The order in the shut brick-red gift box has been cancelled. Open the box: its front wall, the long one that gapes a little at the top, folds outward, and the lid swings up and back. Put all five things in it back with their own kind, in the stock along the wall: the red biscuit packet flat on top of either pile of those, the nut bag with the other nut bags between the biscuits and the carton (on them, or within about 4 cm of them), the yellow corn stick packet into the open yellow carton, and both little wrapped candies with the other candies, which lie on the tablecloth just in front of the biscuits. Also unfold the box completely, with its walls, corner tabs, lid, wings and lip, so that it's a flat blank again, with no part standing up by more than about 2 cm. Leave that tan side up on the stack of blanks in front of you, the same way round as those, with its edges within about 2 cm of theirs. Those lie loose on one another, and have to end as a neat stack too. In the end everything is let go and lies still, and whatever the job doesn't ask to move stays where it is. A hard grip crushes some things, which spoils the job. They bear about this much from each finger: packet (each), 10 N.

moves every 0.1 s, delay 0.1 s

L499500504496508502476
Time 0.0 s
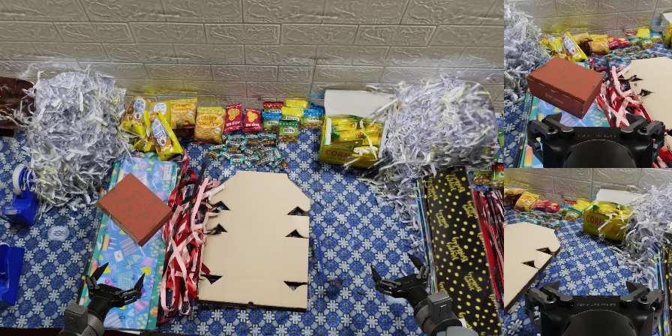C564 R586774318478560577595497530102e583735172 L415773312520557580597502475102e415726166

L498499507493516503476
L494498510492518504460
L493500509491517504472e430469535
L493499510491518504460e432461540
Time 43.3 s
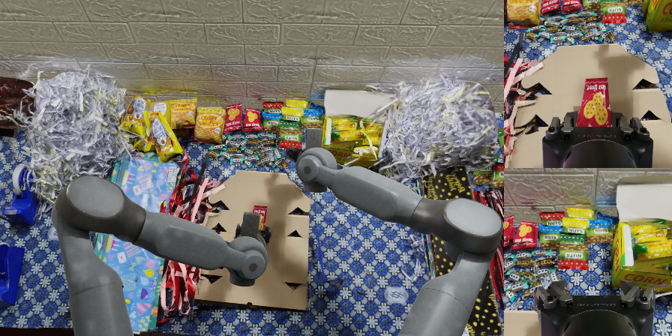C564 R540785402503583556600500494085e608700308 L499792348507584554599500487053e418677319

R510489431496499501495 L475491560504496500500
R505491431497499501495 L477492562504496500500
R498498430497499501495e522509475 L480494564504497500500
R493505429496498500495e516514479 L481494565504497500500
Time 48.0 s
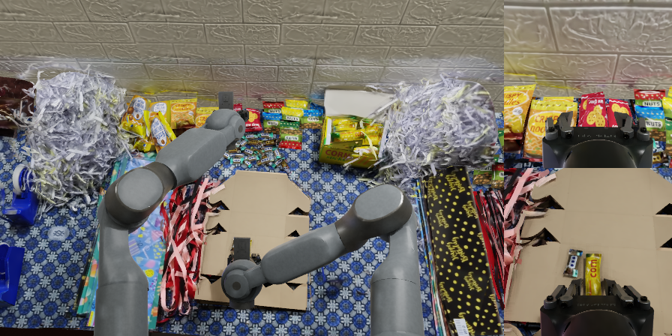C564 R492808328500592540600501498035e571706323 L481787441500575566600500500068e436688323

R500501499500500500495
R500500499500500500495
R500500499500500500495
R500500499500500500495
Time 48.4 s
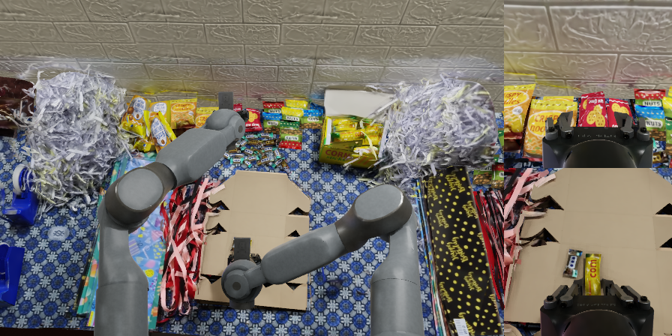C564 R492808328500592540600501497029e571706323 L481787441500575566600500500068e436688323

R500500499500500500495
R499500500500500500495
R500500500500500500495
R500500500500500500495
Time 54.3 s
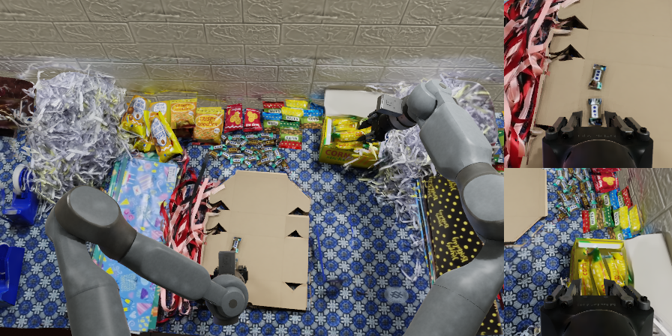C564 R577772411468592524518481596035e607673309 L483807319499590543600500502036e413687317

R501503497e504505498 L500501500500500500495
R499501499 L500501500500500500495
L500501500500500500495
L500501500500500500495
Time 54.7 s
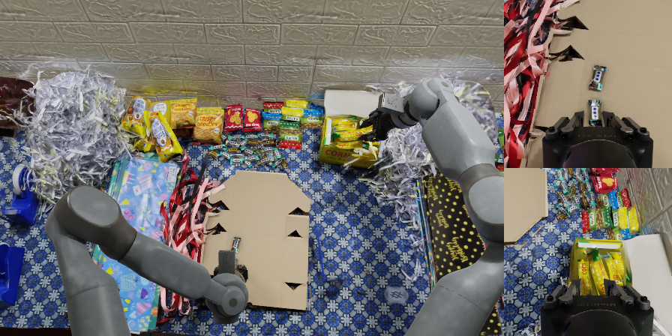C564 R577772411468592524518481596035e608673308 L483807319499590543600500502029e413687317

L500501500500500500495
L500501500500500500495
L500500500500500500495
L500500500500500500495
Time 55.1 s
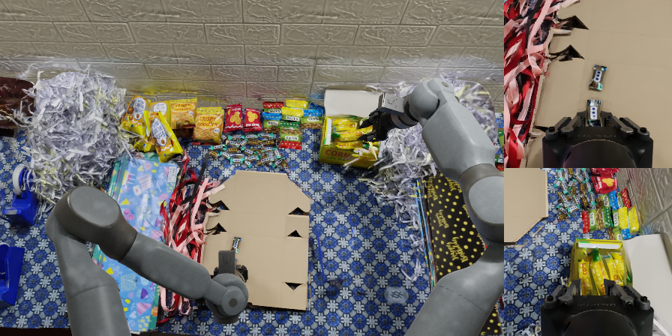C564 R577772411468592524518481597035e608673308 L483808319499590543600500502023e413687317

L500500500500500500495
L500500500500500500495
L500500500500500500495
L500493500500500500508
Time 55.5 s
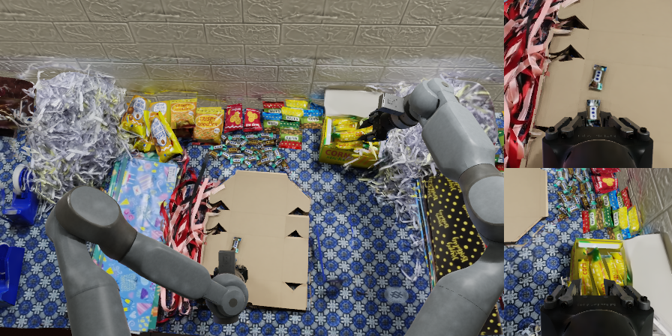C564 R577772411468592524518481597035e608673308 L483808319499590543600500502022e413686317

L500485500
L501472500
L501465500
L502476500
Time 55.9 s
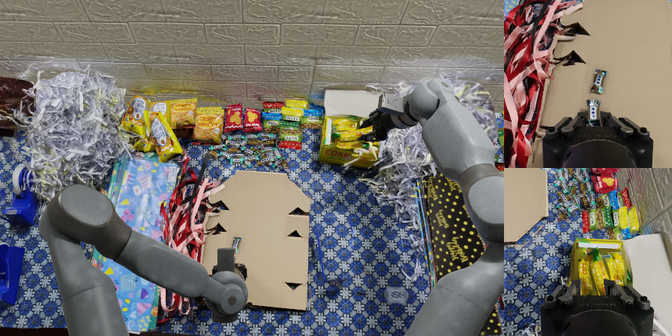C564 R577772411468592524518481597035e608673308 L483800319498590543600501503022e411683316

L502491500
hold
hold
hold
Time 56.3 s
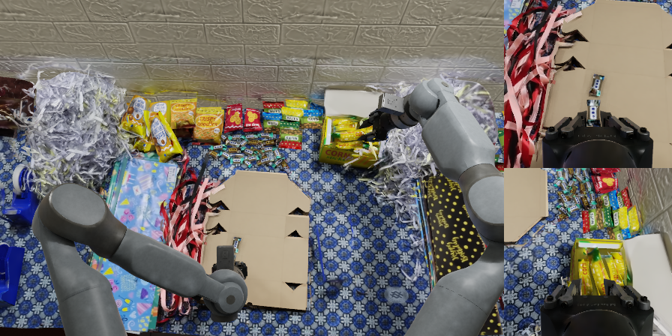C564 R577772411468592524518481597035e610672307 L483797319499590543600500503022e410679315

R487500475500510501500 L500495521501501500500
R474499450499520503500 L500492542502502500500
R462502430498521505500 L499490557504501500500
R459505428498521504500e541507456 L498491556503501500500
R459509429497521504500e533517463 L498490555503501500500
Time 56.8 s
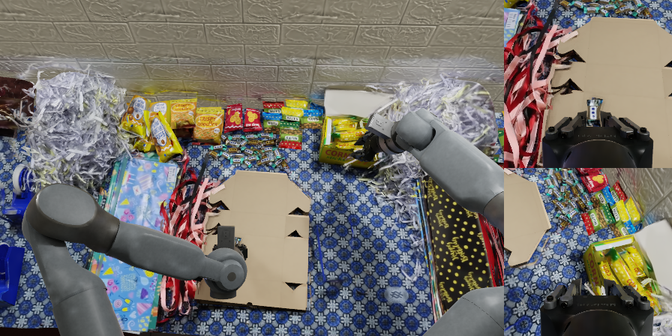C564 R569773394475591533547482586035e622669294 L484794334500590544600501499022e407676314

R459512431498521505500 L498490556504501500500
R462515431498521505500 L498491556504501499500e495501497
R463516430498521504500 L497493556503501499500e496504498
R464516431497521503500e500508502 L497496555503501500500
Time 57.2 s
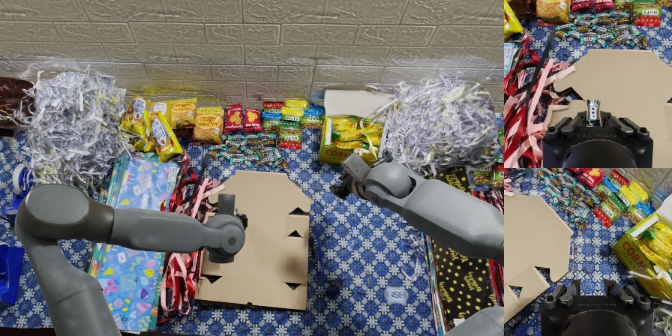C564 R556776373480590539572486568035e631674284 L484791353502588548600500496022e405673312

R462515431497522504500e492508514 L498498555503501500500
R457516436498522503500 L499501555503502500500
R451517441497522503500 L497502556504502500500
R451513455498517503500 L497504555504502500500
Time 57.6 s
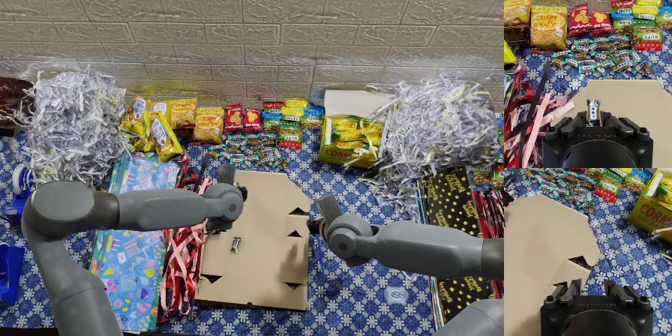C564 R542782349491590543593492537035e628678289 L484790374504586551600500492022e407674314

R456511468498511502500e458528541 L496506554504502500500
R458509479498510502500e455527537 L496508554504502500500
R457508484499511502500 L495509554504502501500
R456508489499511502500 L495514547503501501500
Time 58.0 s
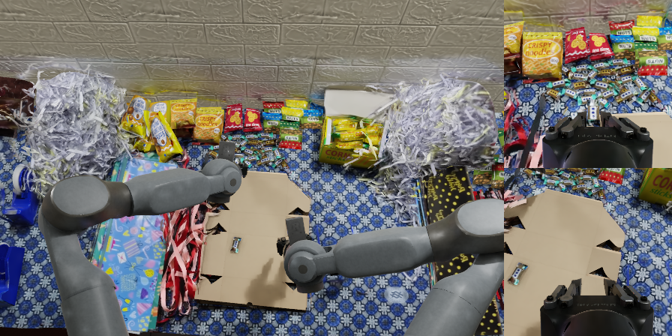C564 R522787335498591542599496513035e608689309 L485792398508583555599500487022e414679317

R456508491499510502500 L495520539
R457507494499511501500e440507525 L495526528
R456507493499511501500e438502521 L495527521
R457506497500510501500 L495525516e518513505
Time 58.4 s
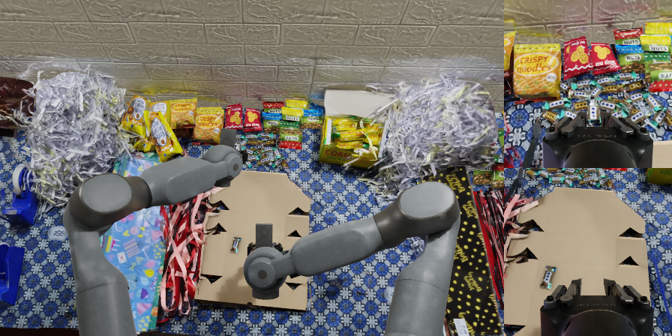C564 R504790331503591541600499496035e585696321 L485800411508582557599500486022e422685320

R458507496500511501500 L496523514e518511505
R458507495500512501500e445507506 L497516512
R457507494499511502500e446506503 L497514508
R475503499500506501500 L498508505501500500514
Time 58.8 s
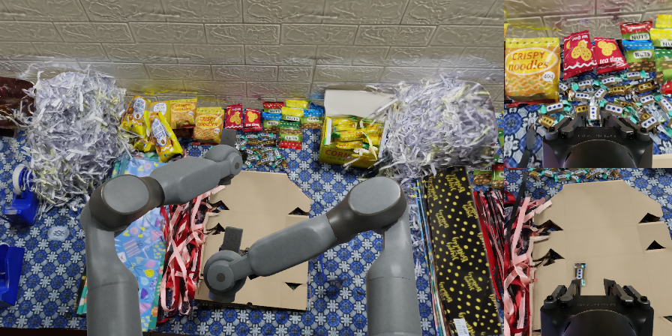C564 R487793330508592539598501480035e564699325 L485809416508582557599500486022e428690322

R493501500 L499503502501500500510
L499501500500500500506
hold
hold
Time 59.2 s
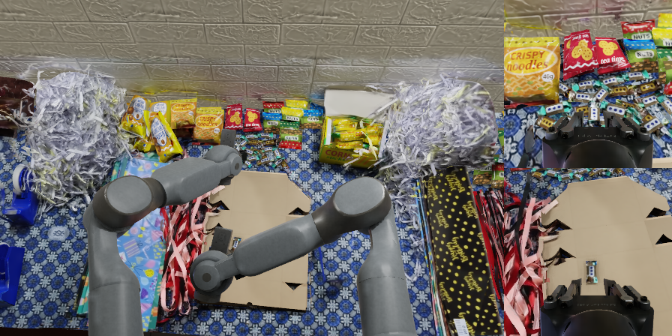C564 R482793330508592539597501476035e558700325 L484810417508582557599500486032e428691322

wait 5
R501515505 L500491499
R501529510500499500500 L500482498
R504533512 L501473498
R505528513 L503471495
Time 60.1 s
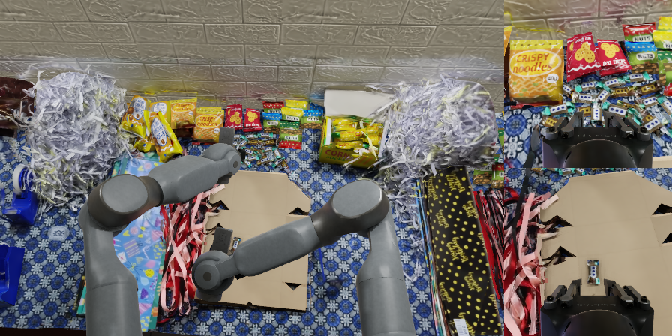C564 R482800332508592539597502477035e558703325 L483806416507582557599501487032e426688321

R505521511 L503467492
R504516508 L503463490
R503508505500500499495 L504476494
R502503503500500499495 L505492497
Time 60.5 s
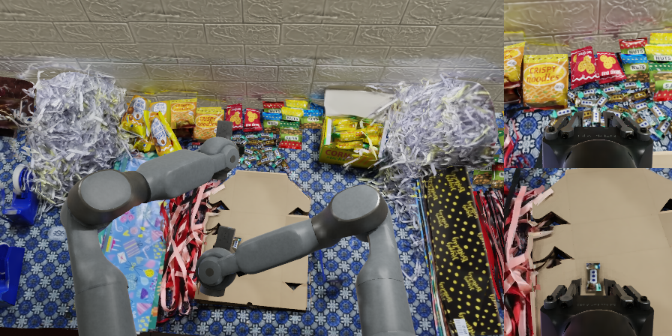C564 R483808335508592539597501477035e558707324 L483794414507582557599501487032e422680320

R501501502500500500495 L503501497
R500501502500500500495 L502500498
R500501502500500500495 L502500498
R500501502500500500495
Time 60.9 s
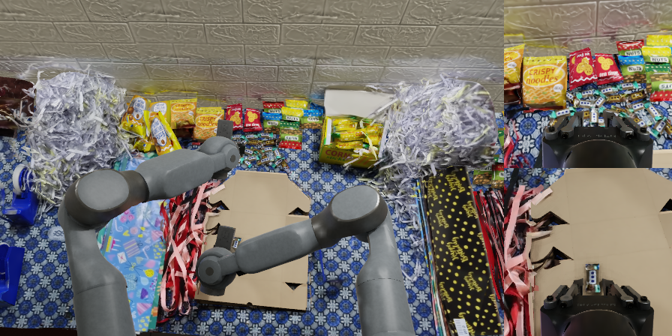C564 R483808335509592539597501477029e558707324 L483792413508582557599500486032e421679320

R500501501500500500495
R500501501500500500495
R500501501500500500495
R500501501500500500495
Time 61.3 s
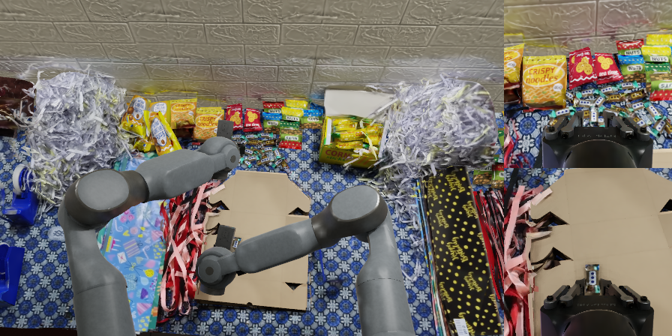C564 R484808335509592539597500477024e558707324 L484792413508582557599500486032e421679320

R500501501500500500495
R500500500500500500495
R500500500500500500508
R500493501
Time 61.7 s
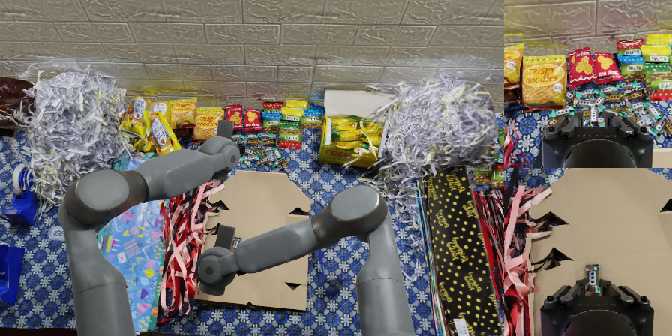C564 R483808335509592539597500477023e558707324 L484792413508582557599500486032e421679320

R500486500
R500472501
R500464501
R499475502 Le503495501
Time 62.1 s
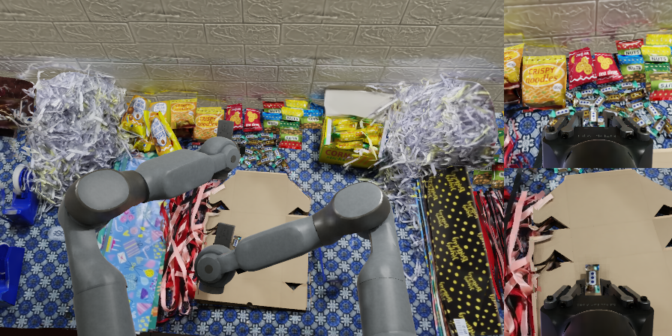C564 R484801335509592538597500477023e559704325 L484792413508582557599500486032e421679320

R499491501 Le503495501
R501499500
R501499501
R501499501
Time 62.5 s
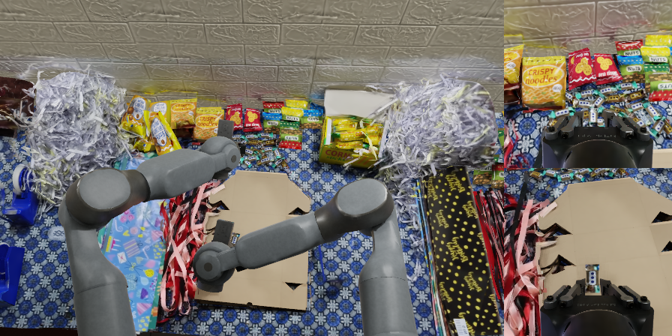C564 R483797335509592539597500477023e560701325 L484792413508582557599500486032e422678320

hold
hold
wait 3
R518495518502497500500 L492492493
R535490536503494500500 L483484485
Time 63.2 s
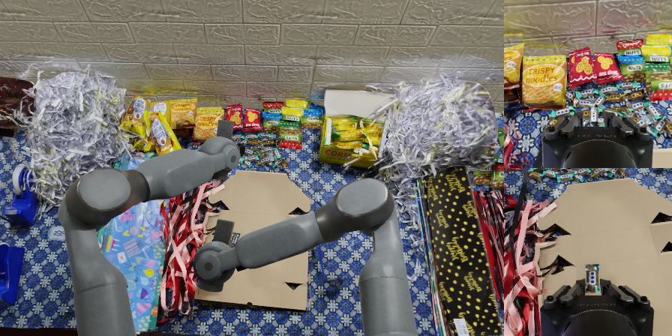C564 R484797336508592539598501478023e562700325 L483792413508582557599500486032e421677320

R546488546504493500500 L477481481
R545488545503493500500 L480482479
R541490547503493500500 L481484478
R535491552504492500500 L480484479
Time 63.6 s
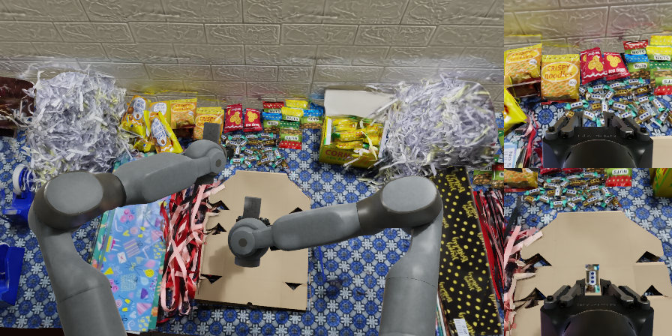C564 R501792353503590544599502490023e581693322 L474784406508582557599500487032e411670315

R526495558504492499500 L479485478500504500500
R519498562504493499500 L478486478500507500500
R507502564505493500500 L477489476499509500505
R500505565504493500500e495514501 L478490476499510500505
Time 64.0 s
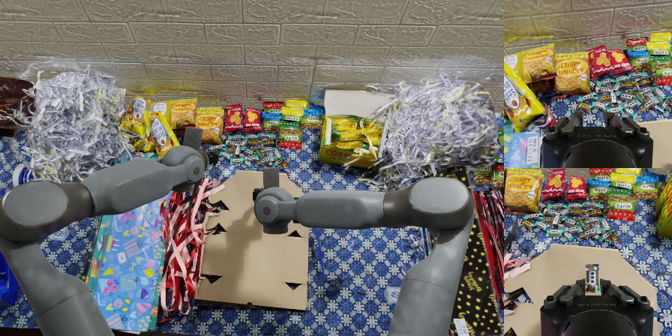C564 R509790376496587549600502504023e591689319 L465778398512581557598500480032e399664306

R492507564504493499500e486520504 L477490476500510500506
R487508562503494500500 L477491476500510500500
R486511561503494500500 L477492476499510500505
R489512563504493500500 L477491477499510500500
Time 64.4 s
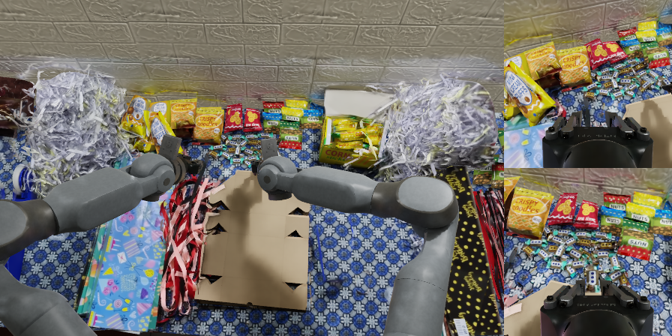C564 R505793401490585552599502516023e585694321 L455774389520581555594500465038e387661295

R496522547503496499500e474526503 L476490478500510500505
R501529533e477531500 L476491477500510500500
R499535520 L476491477500510500505
R499532518 L476490478500510500500
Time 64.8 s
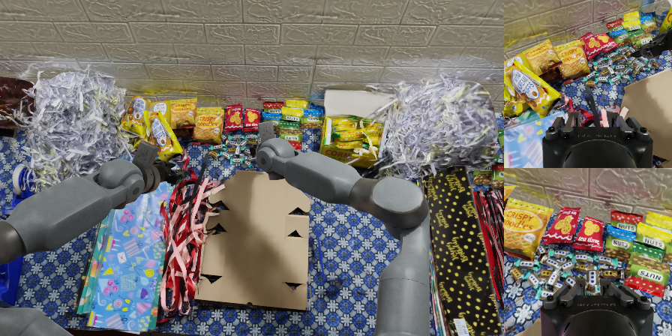C564 R503801419488583554598501521023e575702323 L445770380528581551587501450043e377659282

R502525514 L476490478499510500506
R502520509 L476490479499510500500e489494471
R501511505500501500514 L485494489500505500500e495494484
R500505501500500500509e498507498 L492498499
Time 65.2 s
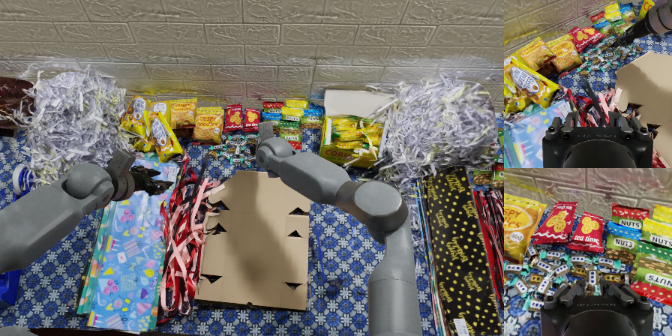C564 R503810424488583554598501521024e568708323 L436766372536582545579500438049e371659271

R500502499500500500506
hold
hold
hold
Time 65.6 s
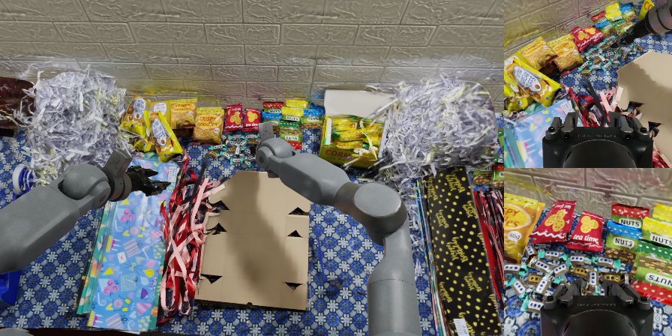C564 R503810424488583554598501520032e569709323 L435766372535582545579500438049e371658270

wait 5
R500487498
R500473496
R500459487
R499454476
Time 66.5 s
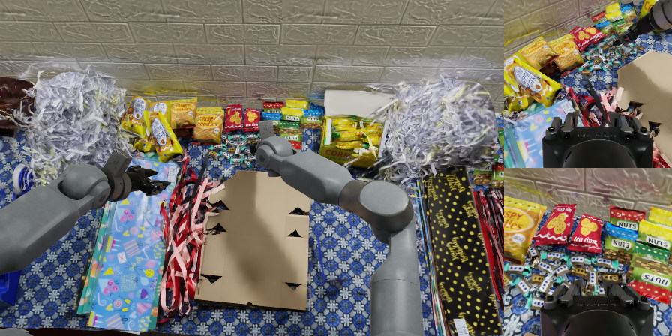C564 R504804422489583554598500520032e573706322 L435766372535582546579500438049e371658270

R505456466500497501500
R512458461500495501500e549483488
R531468460500492500500e560485480
R540476459500489501500
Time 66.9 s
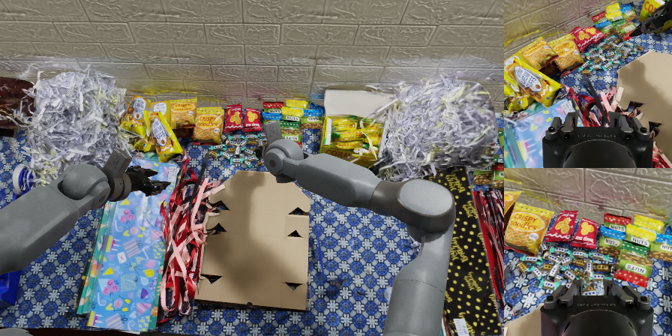C564 R508788409487583554597500524032e590697318 L435766372535582546579500438049e371658270

R549481460500489500506
R550483460499489500506
R550483460499488500508
R552482461500489500505
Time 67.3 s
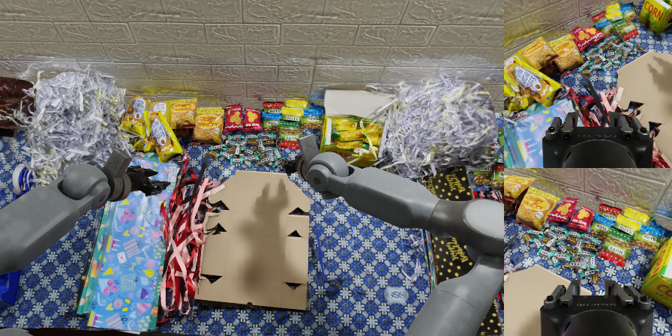C564 R527780393477583551592501540038e615690303 L435766372535582546579500438049e371658270

R552483460500490500505
R552483461500490500500
R552483461500490500505e537484439
R552482462500490500500e531487436
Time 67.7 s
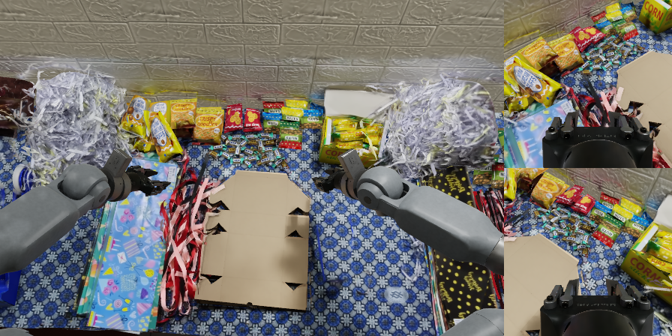C564 R547773376469583546584500555044e633685280 L435766372535582546579500438049e371658270

R552482462500490500506
R553482463500490500500
R532490479500495500500
R510496496
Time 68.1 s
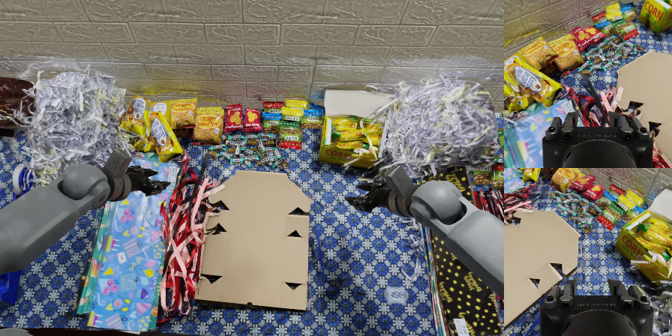C564 R567767361463583541574500567049e642683256 L435766372535582546579500438049e371658270

hold
hold
hold
hold
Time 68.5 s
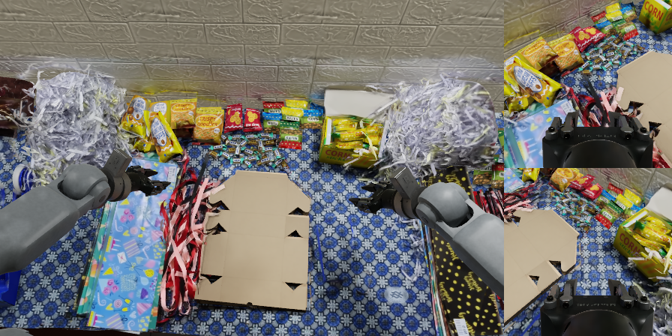C564 R568766360463583541575500567050e643683253 L435766372535582546579500438049e371658270

hold
hold
hold
hold
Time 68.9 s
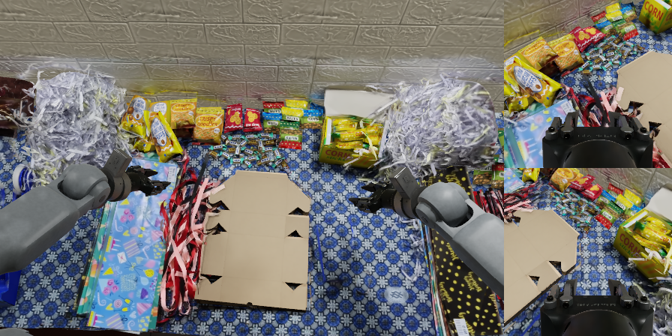C564 R568766360463583541574500567050e643683253 L435766372535582546579500438049e371658270

hold
hold
hold
hold
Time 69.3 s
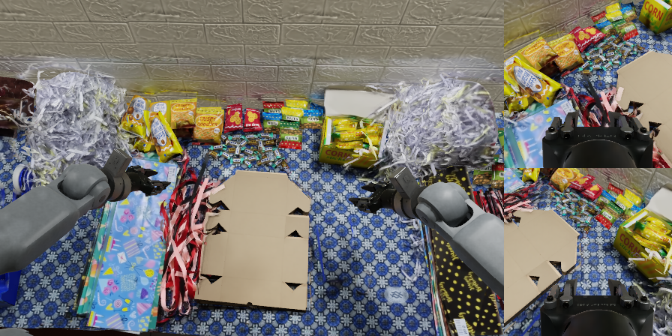C564 R568766360463583541574500567050e643683253 L435766372535582546579500438049e371658270

hold
hold
hold
hold
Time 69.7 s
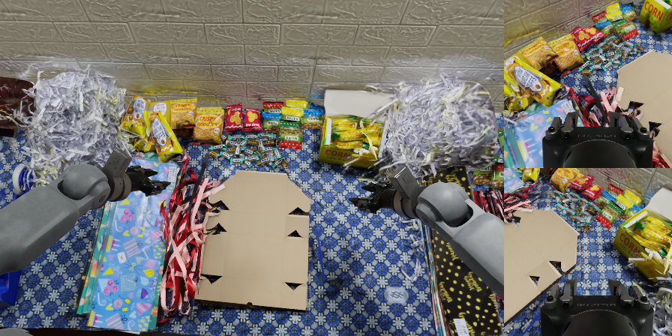C564 R568766360463583541574500567050e643683253 L435766372535582546579500438049e371658270

done
